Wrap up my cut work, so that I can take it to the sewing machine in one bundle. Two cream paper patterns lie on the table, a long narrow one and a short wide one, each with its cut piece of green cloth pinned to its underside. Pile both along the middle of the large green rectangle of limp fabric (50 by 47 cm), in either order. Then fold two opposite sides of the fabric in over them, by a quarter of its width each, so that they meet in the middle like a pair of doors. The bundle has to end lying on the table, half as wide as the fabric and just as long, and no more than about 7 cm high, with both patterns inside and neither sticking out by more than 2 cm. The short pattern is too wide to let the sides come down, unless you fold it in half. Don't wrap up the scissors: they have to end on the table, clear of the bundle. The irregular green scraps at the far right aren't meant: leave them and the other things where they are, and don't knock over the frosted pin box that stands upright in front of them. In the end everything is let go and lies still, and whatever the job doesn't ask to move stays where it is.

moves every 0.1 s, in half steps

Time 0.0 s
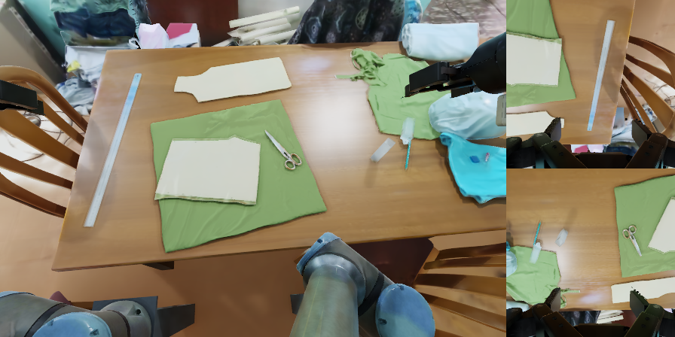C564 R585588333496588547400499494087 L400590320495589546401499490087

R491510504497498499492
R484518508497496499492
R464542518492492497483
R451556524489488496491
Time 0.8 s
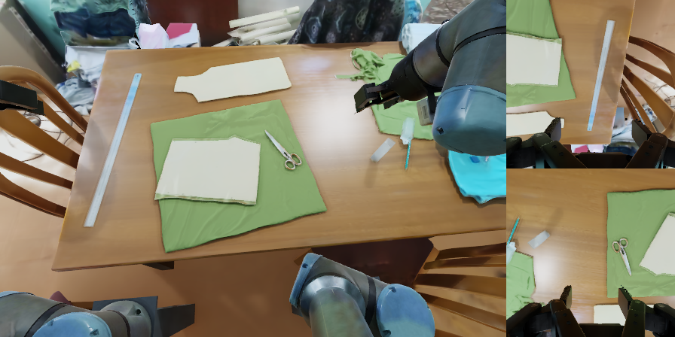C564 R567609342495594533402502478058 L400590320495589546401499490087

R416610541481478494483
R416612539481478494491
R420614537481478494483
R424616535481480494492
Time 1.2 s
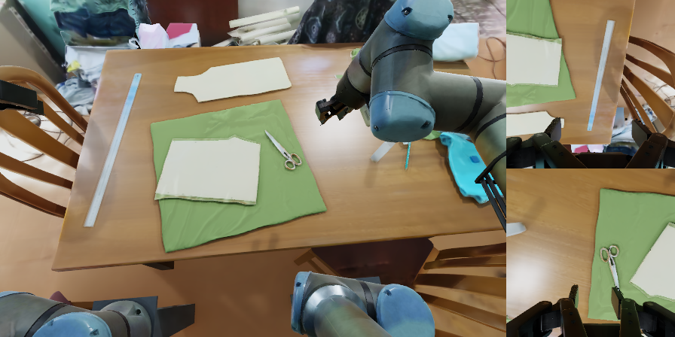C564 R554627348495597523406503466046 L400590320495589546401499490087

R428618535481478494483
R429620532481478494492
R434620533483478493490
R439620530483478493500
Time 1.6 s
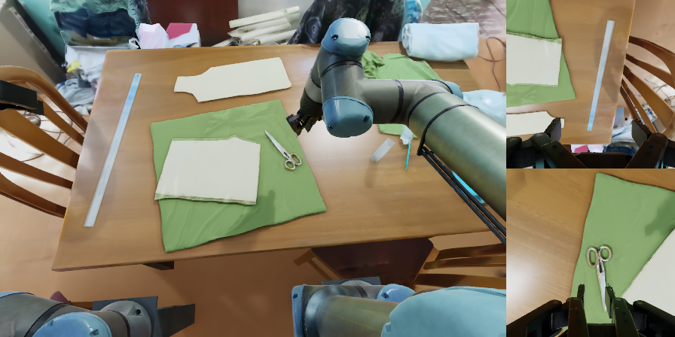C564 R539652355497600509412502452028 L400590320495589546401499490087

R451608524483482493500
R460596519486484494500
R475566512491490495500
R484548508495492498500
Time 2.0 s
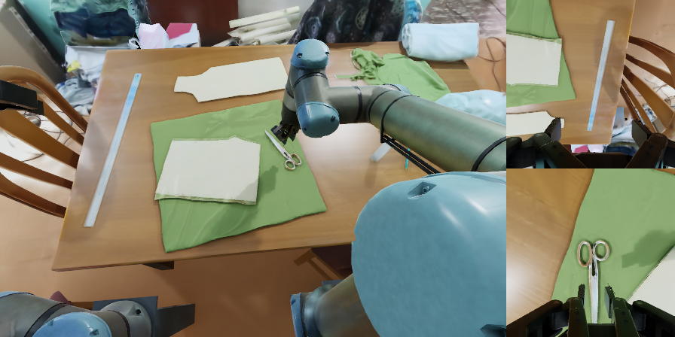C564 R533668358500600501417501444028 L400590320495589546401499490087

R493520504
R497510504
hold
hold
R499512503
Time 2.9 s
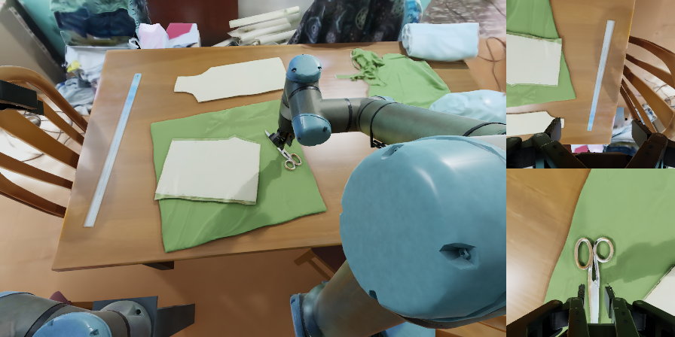C564 R532677359500600500418500443028 L400590320495589546401499490087

R500556500
R500534500
R500522500
R499512498
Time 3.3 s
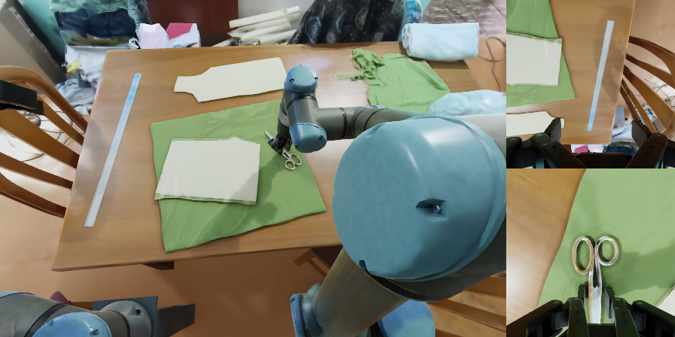C564 R532685359500600501418501442028 L400590320495589546401499490087

R499510498
R499508498
R500506500
R500504500498500501472
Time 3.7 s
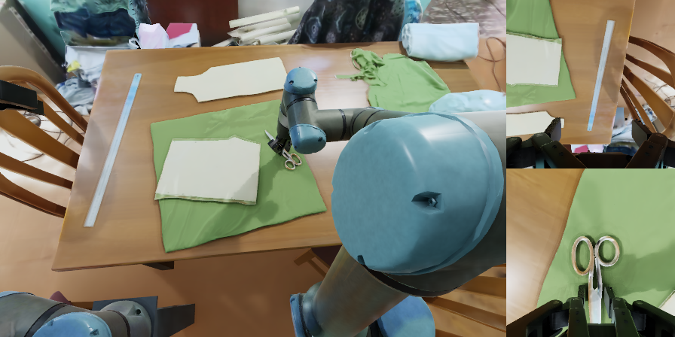C564 R532686359500600500418500442027 L400590320495589546401499490087

R500502500500500500472
R500502500500500500473
R502502499500500500482
R501502497498500501482
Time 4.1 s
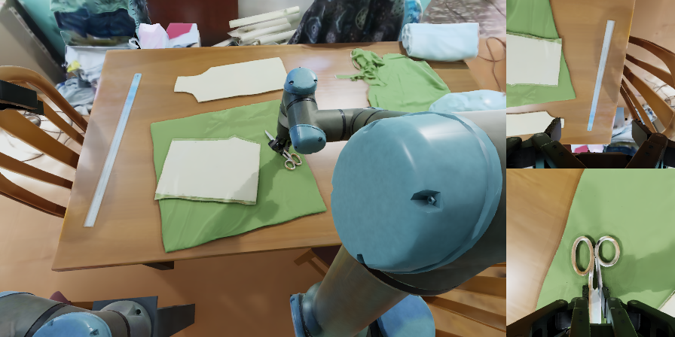C564 R532686359500600500418500442018 L400590320495589546401499490087

R501500497498500501482
hold
hold
hold
R500486500
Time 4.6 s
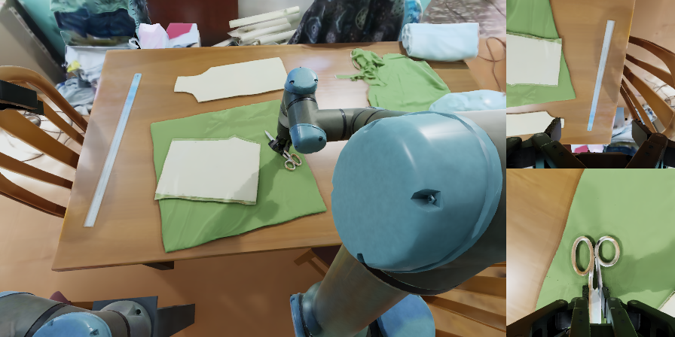C564 R532686358500600500418500442018 L400590320495589546401499490087

R500470500
R503436505
R506414508
R536422529
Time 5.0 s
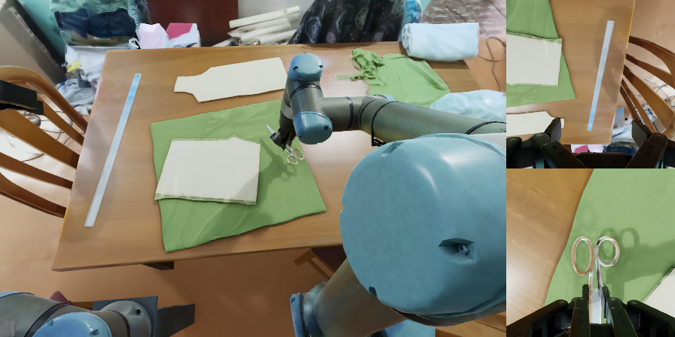C564 R534675359500600499418499442018 L400590320495589546401499490087

R566444548
R600476572
R613490581
R623504587
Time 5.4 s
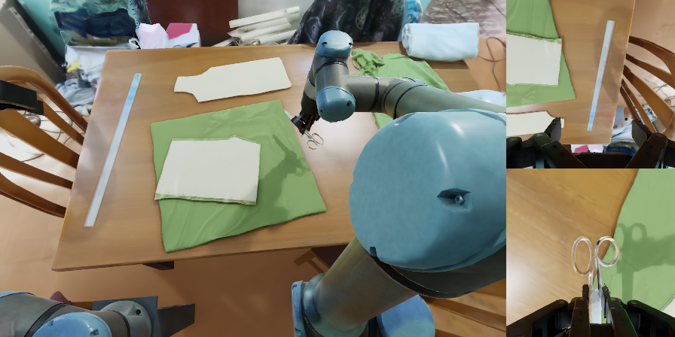C564 R548670370500600500418500442018 L400590320495589546401499490087

R623502587
R616510583
R609518578
R576548554
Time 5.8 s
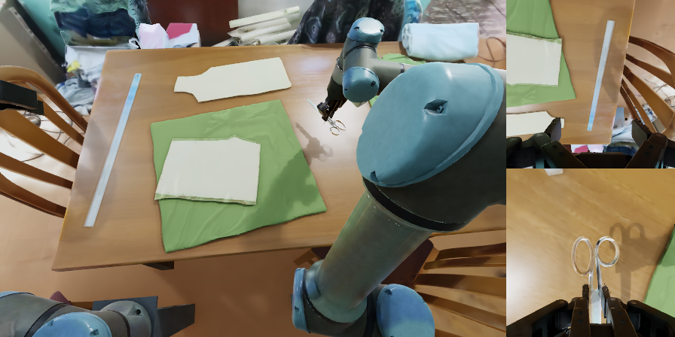C564 R572673386500600500418500442018 L400590320495589546401499490087

R545572533
R514574511
R506562504
R500536500
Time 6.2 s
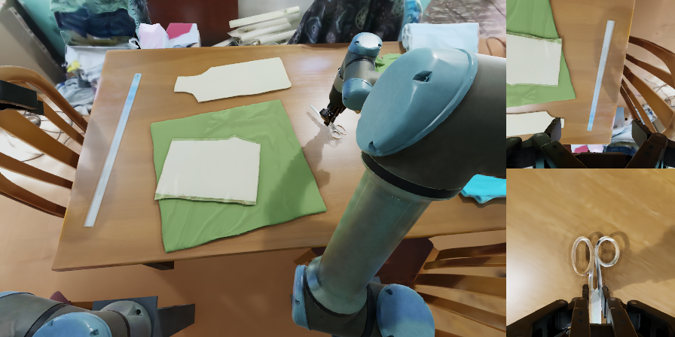C564 R576685389500600500418500442018 L400590320495589546401499490087

R501522502
R500510500
R500508500
R500506500502500499520
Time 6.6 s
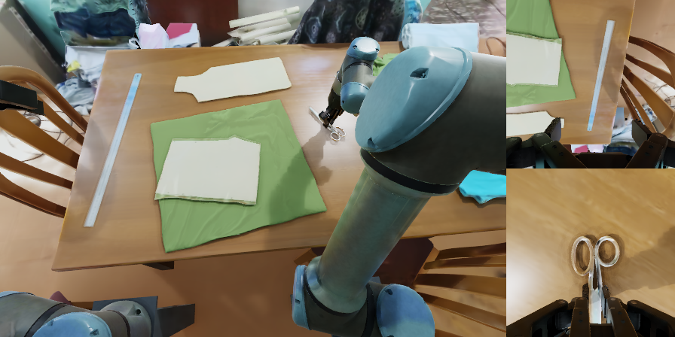C564 R576687389500600500418500442018 L400590320495589546401499490087

R501502502502500499520
R500502500500500500520
R500500500500500500513
hold
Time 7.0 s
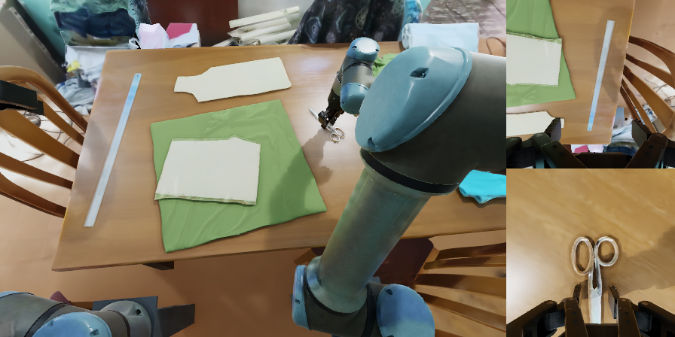C564 R576687389500600500418500442038 L400590320495589546401499490087

hold
hold
hold
R498486501 L506512504497500499491
R496470502 L512524507496502500491
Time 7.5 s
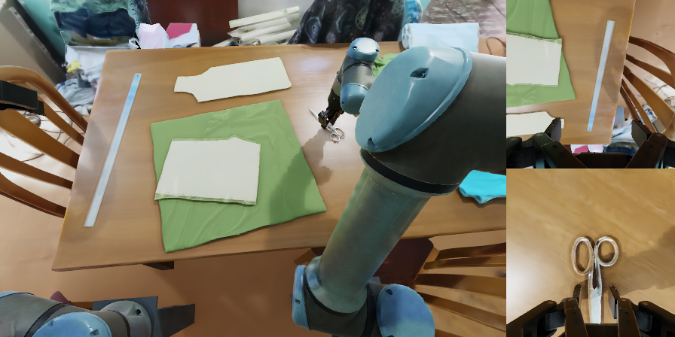C564 R576687389500600500418500442038 L400590320495589545401499490087

R479440512500496500500 L529556519491504500482
R464422522500492500500 L539578525487506500490
R428420544500472500495 L552604534482506500481
R403428556502454499495 L558614536479506499490
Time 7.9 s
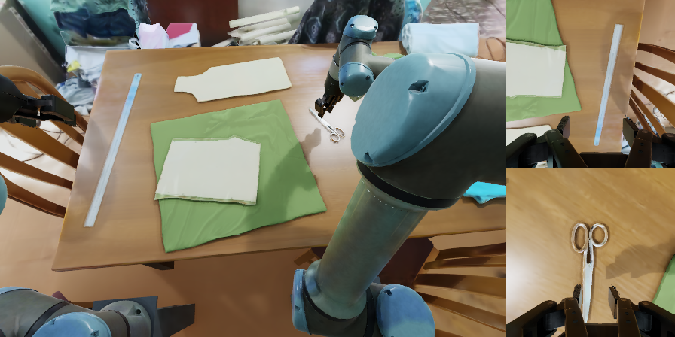C564 R567673394500600500425500434036 L408606325496593537400499493064

R380450568502440499494 L563622538479506499481
R378468569500440500500 L561622539479508499491
R374486570500440500500 L563622538479508499482
R374490570500440500500 L563622538478508500491
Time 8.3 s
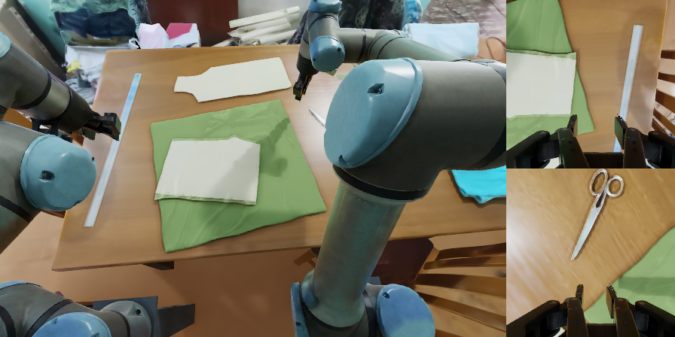C564 R547668405500600500451500413032 L418625331498596526400499497050

R372500571500438500500 L563622538478508500482
R373502573500438500500 L561622539478508500491
R372510571500440500500 L561624539479508499488
R373510569500440500500 L561622539479508499500
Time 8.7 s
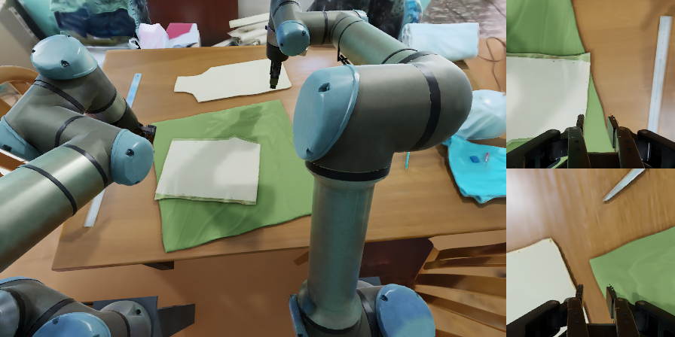C564 R521668420500600501493501400032 L430651339499599511400499503030

R386514563498446501500 L557610534482506500500
R400512555500452500500 L551596531482506500500
R430512539500468500500 L537568522487504500500
R451508526500476500500 L527548518491504500500
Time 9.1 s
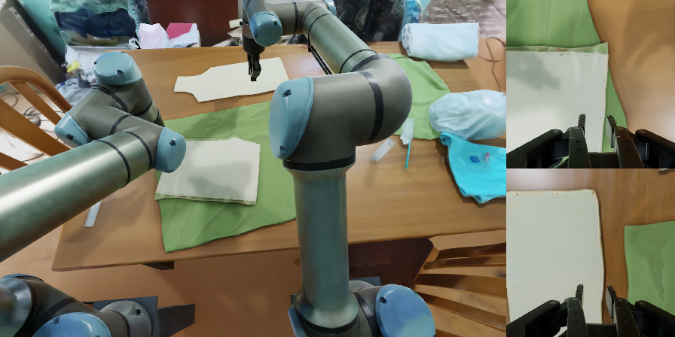C564 R505670429500600500520500402032 L438667344500600501400500506028

R478506511499490498500 L513520509
R488502503 L506508504
hold
hold
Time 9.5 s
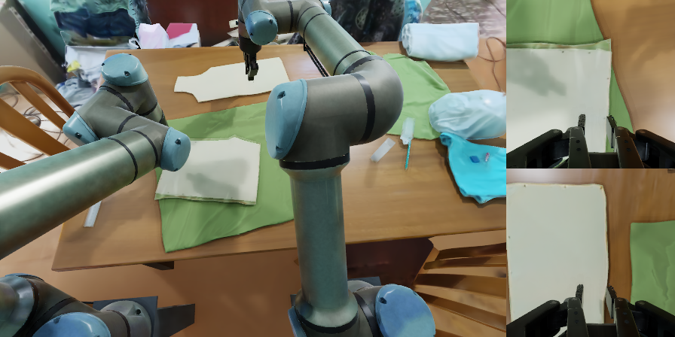C564 R503670430501600500523500403032 L439669345499600500400499507028

hold
R491510491 L496508502
R482520482 L488520503
R469546468 L478548504
R459560462 L473568504
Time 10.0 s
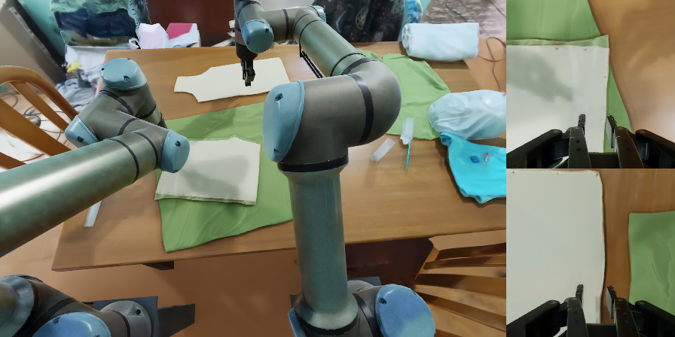C564 R499676426501600500523500403032 L437674346500600500400500507028

R467564469 L479568502
R480554483501502502500 L487554502499502498500
R496534495 L496534500
R498526496 L497522499
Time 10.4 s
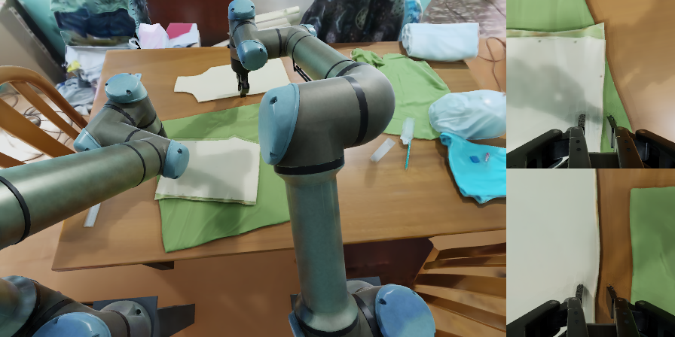C564 R496685423500600500522500403032 L435683346501600500400501508028

R500512500 L499512498
R500510500 L499510498
R500506500 L499508498
R500506500 L499508498
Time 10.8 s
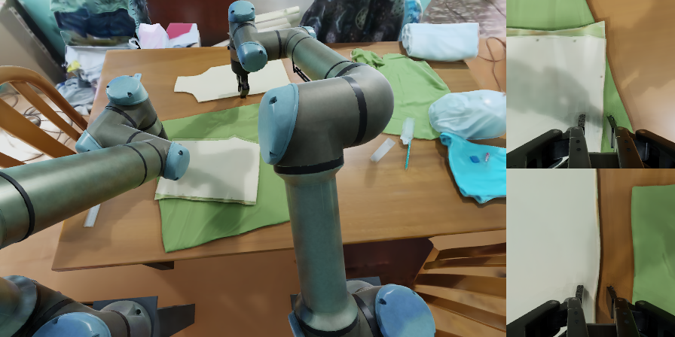C564 R496686423500600500522500403032 L435684346501600500400501508028

R500506500500500500468 L499506498500500500471
R500504500500500500468 L499504498500500500471
R500502500500500500468 L499502498498500501473
R500500500500500500484 L500502500498500501489
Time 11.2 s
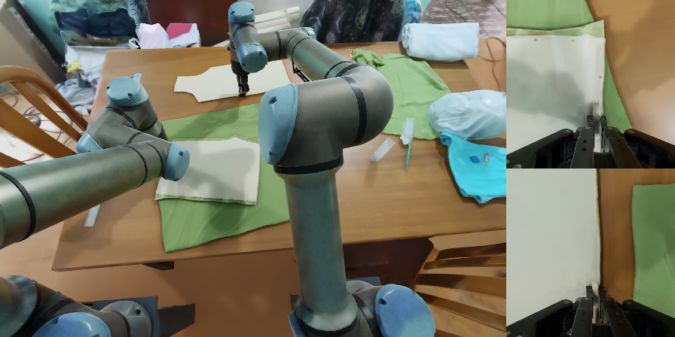C564 R496687423500600500522500403009 L435685346500600500400500508008

R500500500500500500491 L500500500500500500492
R500500500500500500491 L500500500501500502492
R500500500500500500491 L500500500500500500492
hold
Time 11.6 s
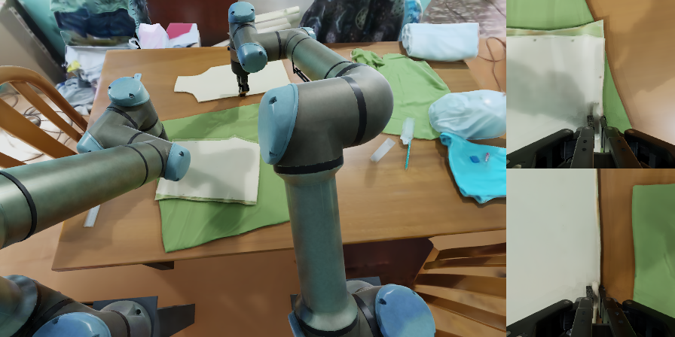C564 R496687423500600500522500403009 L435685346500600500400500508008

hold
hold
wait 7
R499490494 L500490500
R497480488 L500482500
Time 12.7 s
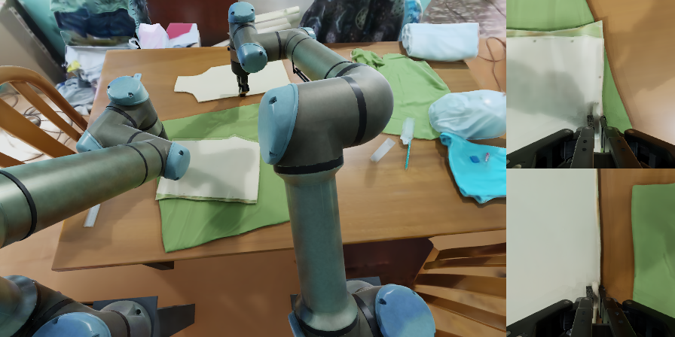C564 R496686423500600500522500403009 L435684346500600499400500508008

R494456474 L497458499
R492438466 L496444497
R495418445 L490418494501494502492
R500408431 L487408491501488502492
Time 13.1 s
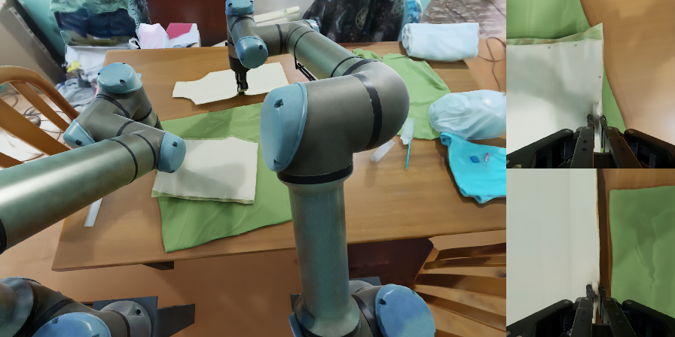C564 R495676415500600500522500403009 L434673346500600499400500506008

R507402414500512500491 L480398487500484500492
R511406408500524500491 L477398485500484500492
R517418398500546500491 L472398480500484500492
R519428393500560500491 L472400478502484499492
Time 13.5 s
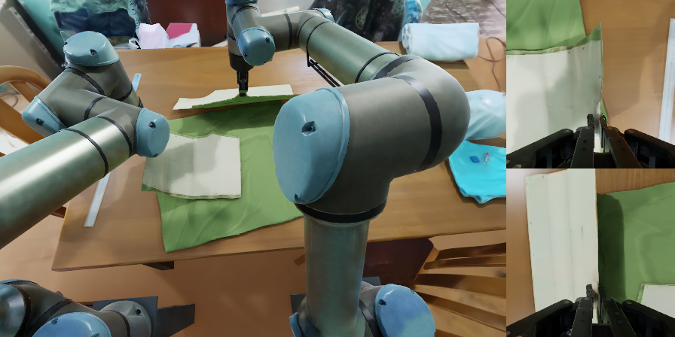C564 R497660397500600499503499400009 L430654343500600499400499496008

R522446385502572499491 L468402476502484499492
R519456379502572499491 L467402474500484500492
R514476375502572499491 L464404471500484500492
R509488373501570502491 L463406469500484500492
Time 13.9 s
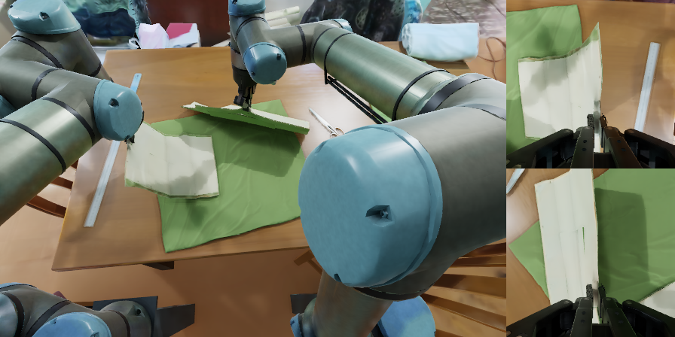C564 R500654375501600499458500409009 L424637338500600500401500486008

R495512376501570502491 L465406466500484500492
R480526378501570502491 L470404466500484500492
R460548391502572499491 L480404468500486500492
R449556400502572499491 L489404468502490499492
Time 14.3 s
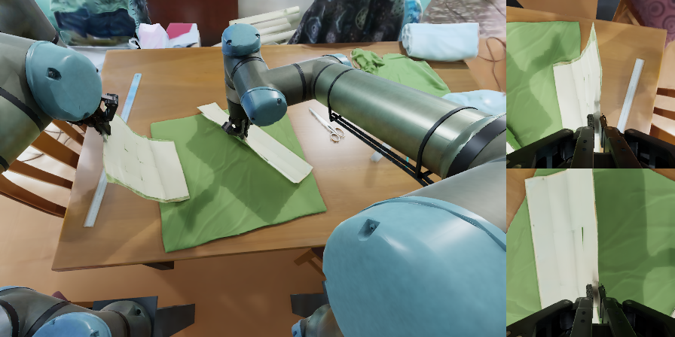C564 R497659355500600500426500432009 L419622333500600500403500477008

R433568417500572500491 L511420477
R425570428500570500491 L528436484
R416574443500552500491 L534462497
R415574450500534500491 L526476498
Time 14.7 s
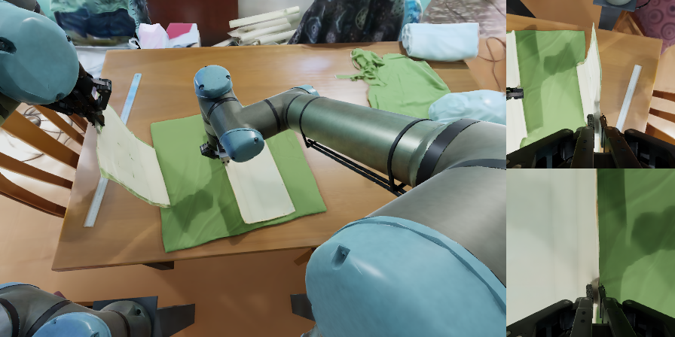C564 R484672341500600500405500470009 L422609330500600500403500475008

R425564465500514500491 L513490500
R433554473500506500491 L506496499
R453534485
R466524490
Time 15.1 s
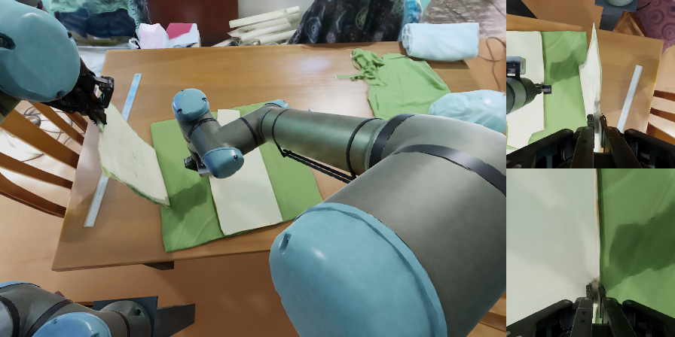C564 R471683336500600500403500476009 L424608330500600500403500475008

R485510496500500500519
R493502499500500500519
R499496503500500500519
R499498503500500500510
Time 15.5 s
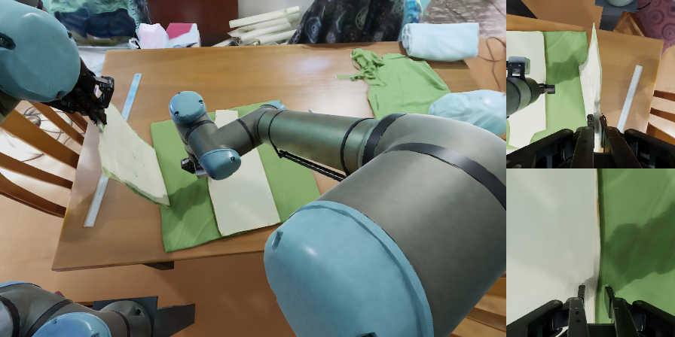C564 R470684335500600500403500476028 L424608330500600500403500475008

hold
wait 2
R504482503 L507492501
R508466503 L512484503
R541440516 L529468508
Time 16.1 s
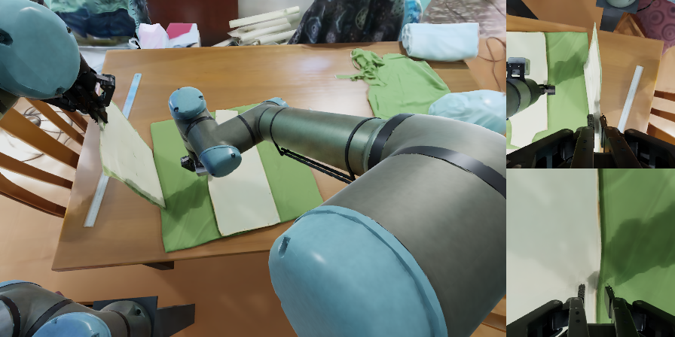C564 R470682335501600499403500476028 L425607330500600500403500475008

R572428525 L539460512
R610432538 L568466520
R627448540 L588478526
R641466547 L613492531
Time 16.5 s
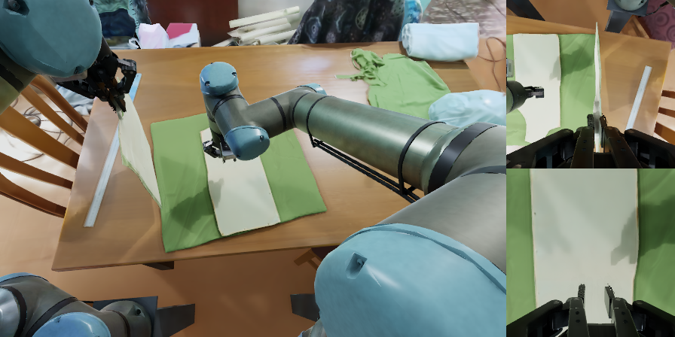C564 R490669342500600500403500476028 L439601334500600500403500475008

R643474546500498500500 L624498535
R643484546 L631502536
R643488546 L632502538
R645494545 L632508538
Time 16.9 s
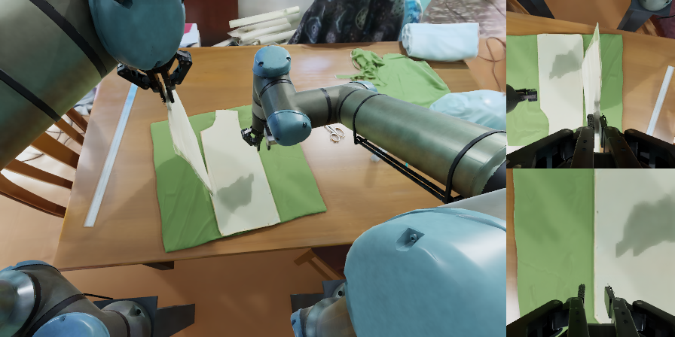C564 R513667350500600500403500475028 L460601339500600500403500475008

R645498545500498500500 L630516539
R645504545 L627530536
R645508545 L624542535
R636512541 L619560533
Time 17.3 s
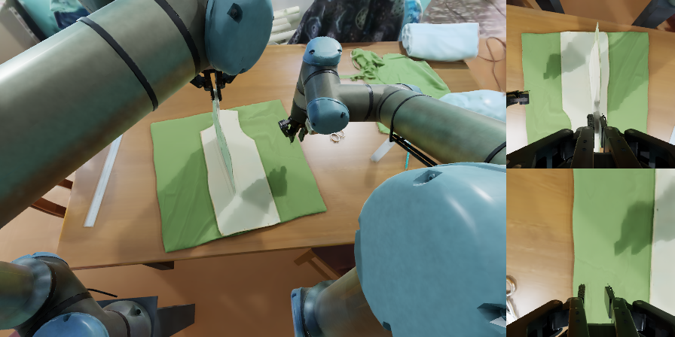C564 R540667359500600500403500474028 L483605346500600500403500475008

R627516536 L614570533
R593516526 L602586530
R565512519 L595594527
R527506509 L578610522
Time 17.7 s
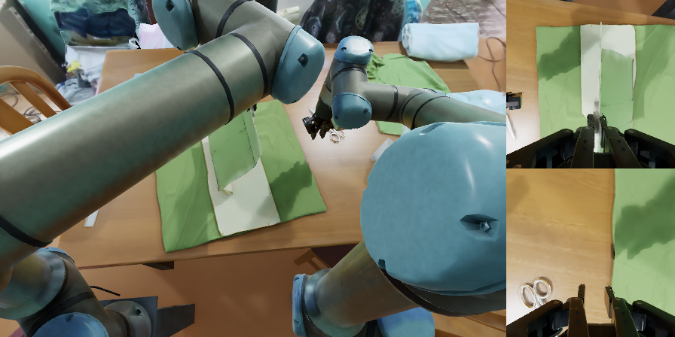C564 R558670364500600499403500474028 L503620351500600500403500475008

R513502505 L564620518
L529620508
L503616501
L449594487
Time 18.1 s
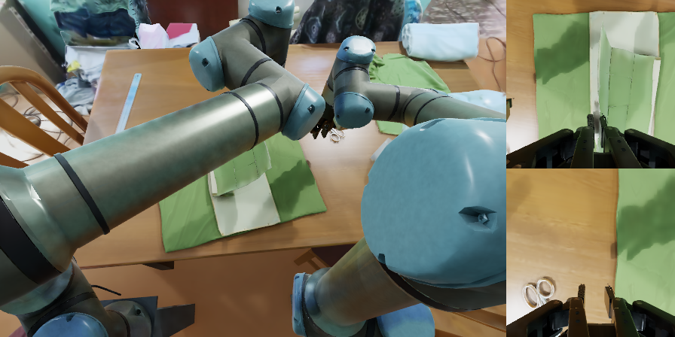C564 R560670364500600500403500474028 L510643353500600500403500475008

L414578480
L383558470
L380552469
L383562470
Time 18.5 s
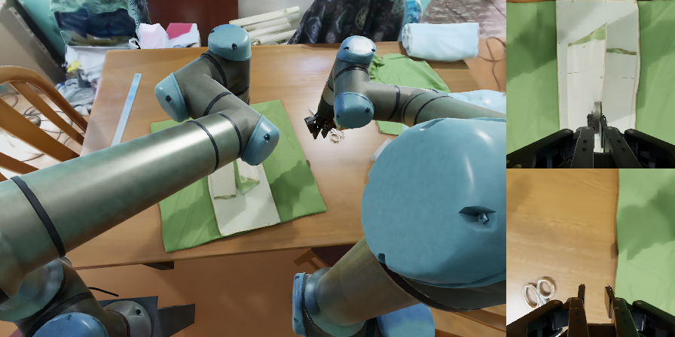C564 R560670364500600500403500474028 L490655347500600500403500475008

L391574473
L418588478
L441592484
L464584491
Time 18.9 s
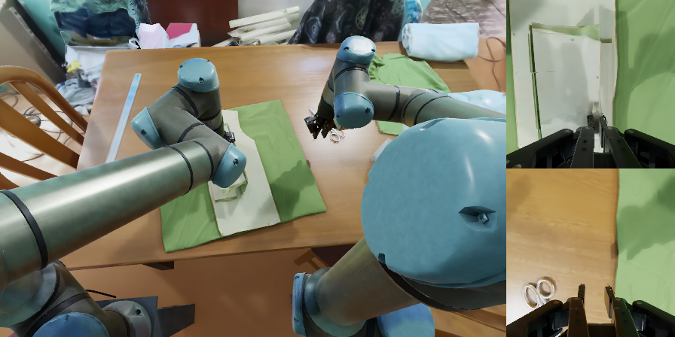C564 R560670364500600499403500474028 L477669344500600500403500475008

L472574493
L482552495
L488540497
L491522495498500501520
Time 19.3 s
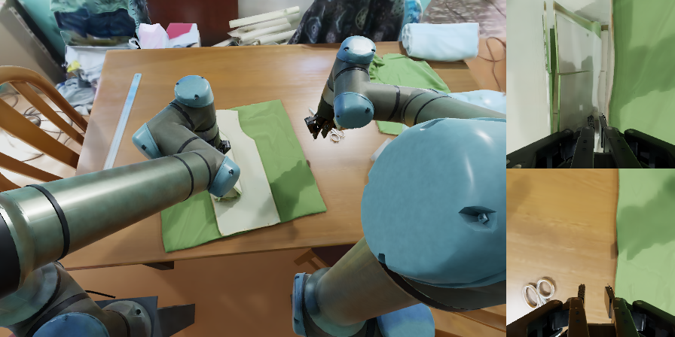C564 R560670364500600499403500474028 L473679343501600501403501475008

L493514495496500502520
L495508494496500502520
L500506500500500500509
hold
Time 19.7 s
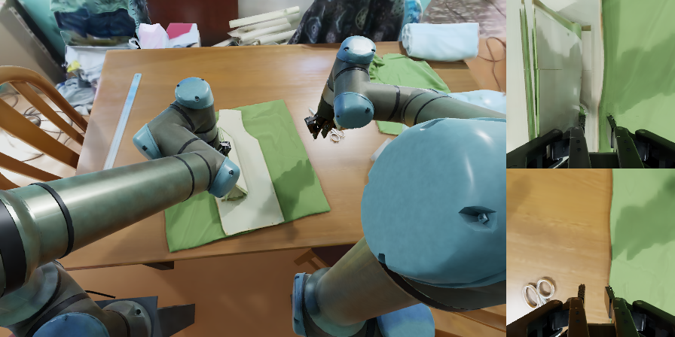C564 R560670364500600499403500474028 L472680343500600500403500475028

hold
hold
hold
hold
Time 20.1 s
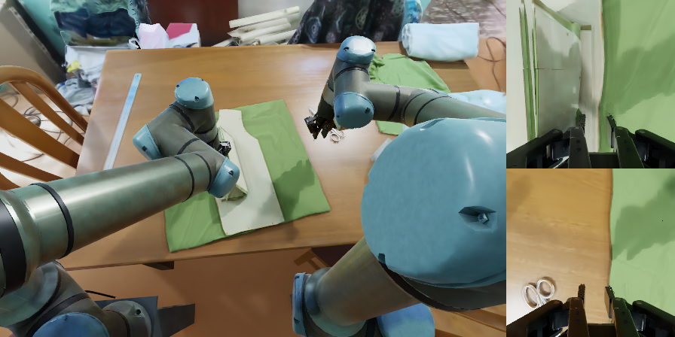C564 R560670364500600499403500474028 L472681343500600500403500475028

hold
hold
hold
hold
hold
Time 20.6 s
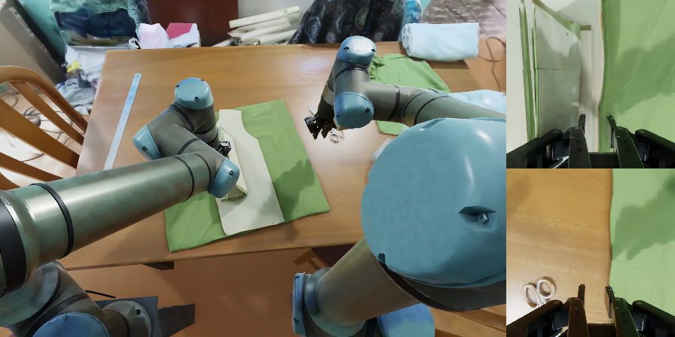C564 R560670364500600499403500474028 L472681343500600500403500475028

hold
hold
hold
hold
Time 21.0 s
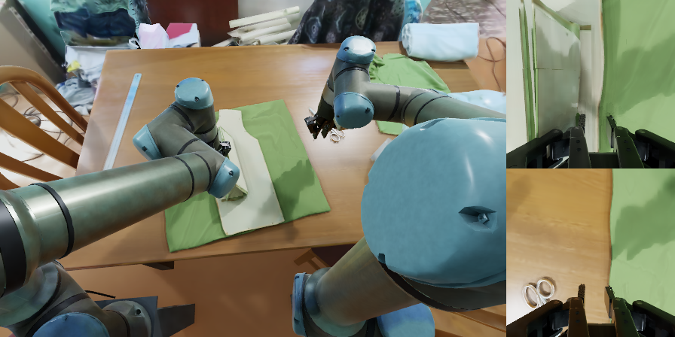C564 R560670364500600499403500474028 L472681343500600500403500475028

hold
hold
hold
hold
